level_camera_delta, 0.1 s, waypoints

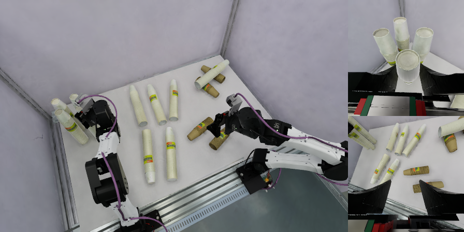R 178 780 431, -64 45 62, 77 29 57, 84. L -423 795 488, -89 14 44, 44 -1 90, 53. Camera 1002, 0 86 51, 100 0 0

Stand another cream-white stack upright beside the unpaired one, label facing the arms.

R500500503500502498501 L495510493496498500499
